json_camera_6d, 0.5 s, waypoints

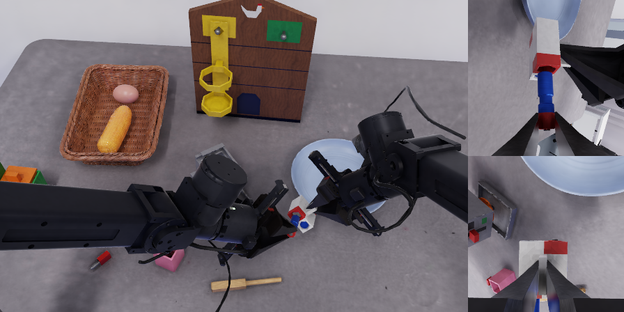R 135 87 766, -55 35 76, 65 75 13, 6. L 86 119 711, 80 20 57, 52 -70 -48, 13. Camera 743, 0 -64 -77
{"right": {"position": [0.135, 0.087, 0.766], "rotation": [0.527, -0.561, 0.638, 0.647, 0.752, 0.127], "gripper": 0.006}, "left": {"position": [0.086, 0.119, 0.711], "rotation": [-0.305, -0.681, 0.666, 0.521, -0.704, -0.482], "gripper": 0.013}}

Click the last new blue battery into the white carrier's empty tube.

{"right": {"position": [0.135, 0.087, 0.766], "rotation": [0.527, -0.561, 0.639, 0.647, 0.752, 0.126], "gripper": 0.000}, "left": {"position": [0.088, 0.116, 0.716], "rotation": [-0.304, -0.682, 0.665, 0.519, -0.704, -0.485], "gripper": 0.000}}
